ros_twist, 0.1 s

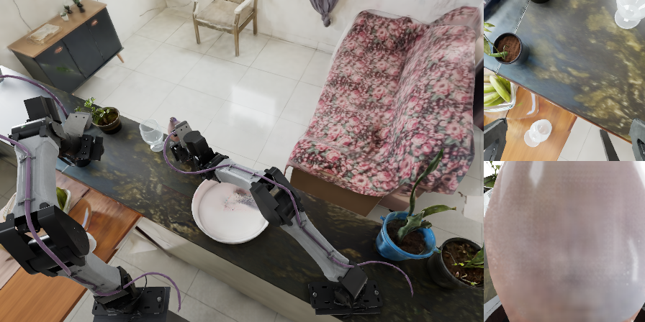R 525 200 112, 76 57 -30, 60 -80 2, 65. L 383 443 253, 50 11 -86, -5 -99 -15, 89. Camera -136 -26 914, 57 0 -82, -2 -100 -2

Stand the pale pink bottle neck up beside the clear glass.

right_twist: {linear: {x: 0.003, y: 0.004, z: -0.032}, angular: {x: -0.03, y: -0.05, z: 0.02}}
right_gripper: {position: 0.053}
left_twist: {linear: {x: 0.000, y: 0.000, z: 0.000}, angular: {x: 0.00, y: 0.00, z: 0.00}}
left_gripper: {position: 0.090}
